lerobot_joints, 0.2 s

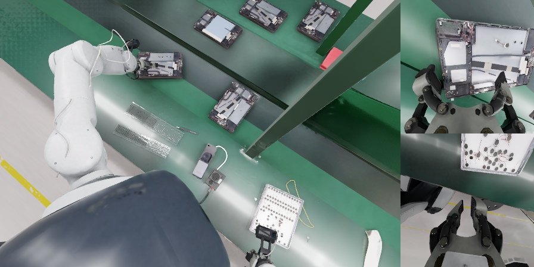R joints 54 -56 -92 -131 23 12 11, 271 -272 122, 13 11 -98, 64 -77 0, 17. L joints 8 -18 59 -56 -76 -8 -6, 297 734 20, 42 29 -86, 83 -51 23, 121. Camera 199 14 1029, 14 24 -96, 85 -52 0
{"right_j1.pos": 54.2, "right_j2.pos": -55.9, "right_j3.pos": -92.0, "right_j4.pos": -130.9, "right_j5.pos": 22.6, "right_j6.pos": 11.7, "right_j7.pos": 10.7, "right_grip.pos": 14, "left_j1.pos": 8.0, "left_j2.pos": -17.7, "left_j3.pos": 58.8, "left_j4.pos": -56.1, "left_j5.pos": -75.8, "left_j6.pos": -7.9, "left_j7.pos": -5.6, "left_grip.pos": 100}

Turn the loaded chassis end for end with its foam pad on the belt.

{"right_j1.pos": 54.2, "right_j2.pos": -55.9, "right_j3.pos": -92.0, "right_j4.pos": -130.9, "right_j5.pos": 22.6, "right_j6.pos": 11.7, "right_j7.pos": 10.7, "right_grip.pos": 14, "left_j1.pos": 8.8, "left_j2.pos": -16.6, "left_j3.pos": 53.2, "left_j4.pos": -58.5, "left_j5.pos": -74.1, "left_j6.pos": -4.0, "left_j7.pos": -5.0, "left_grip.pos": 100}
